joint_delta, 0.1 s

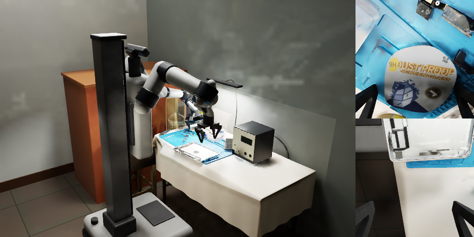R joints -54 73 -74 -141 -7 59 -58, 309 -182 145, 1 -1 -100, 100 0 1, 89. L joints -41 14 -15 -41 -77 -51 -60, 556 227 20, 7 -6 -100, -64 76 -9, 89. Camera -731 -1366 832, 54 77 -34, 81 -58 0

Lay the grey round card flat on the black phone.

R500500500500500500500499 L500496509504491495499499
